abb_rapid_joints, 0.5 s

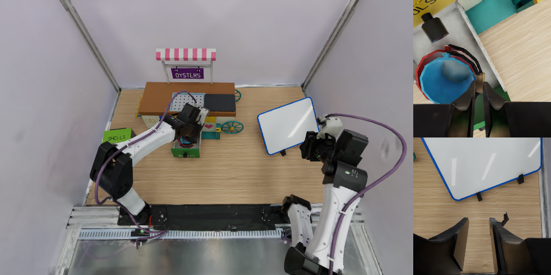R joints -26 40 55 -52 -21 -16, 207 -351 234, 82 -1 -57, -1 -100 1, 31. L joints -35 97 72 -33 -2 -3, 327 81 103, 45 -28 -85, -52 -85 0, 8. Camera -116 13 863, 51 2 -86, -1 -100 -2
T_ROB_R: MoveAbsJ [-25.9,40.2,54.6,-52.3,-20.6,-15.6], vmax, fine, tool0;
T_ROB_R: g_MoveTo 30.6;
T_ROB_L: MoveAbsJ [-34.6,96.9,71.7,-33.3,-2.0,-2.8], vmax, fine, tool0;
T_ROB_L: g_MoveTo 8.2;

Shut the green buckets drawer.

T_ROB_R: g_MoveTo 31.1;
T_ROB_L: MoveAbsJ [-40.1,80.0,59.9,-33.6,-13.5,-14.9], vmax, fine, tool0;
T_ROB_L: g_MoveTo 21.8;
